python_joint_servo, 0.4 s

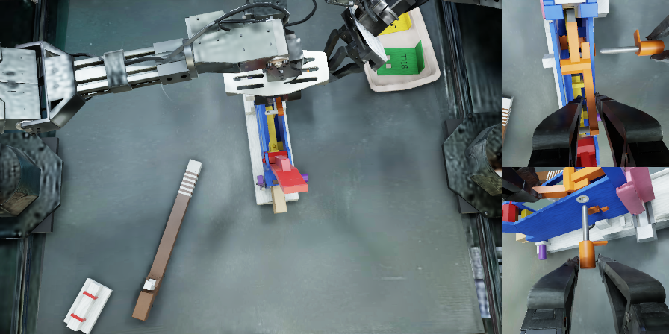R joints -52 2 35 64 62 -77, 151 -129 128, -39 69 -60, 86 4 -52, 15. L joints 8 30 -31 7 85 -86, 97 -44 162, 14 -7 -99, 6 -100 8, 8. Camera -199 8 874, 24 0 -97, -4 -100 -1
right.servo_j([-0.908, 0.030, 0.617, 1.108, 1.088, -1.350])
right.gripper.move(0.015)
left.servo_j([0.148, 0.530, -0.550, 0.123, 1.489, -1.504])
left.gripper.move(0.008)

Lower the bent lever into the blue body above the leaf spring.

right.gripper.move(0.000)
left.servo_j([0.152, 0.543, -0.544, 0.120, 1.481, -1.498])
left.gripper.move(0.000)
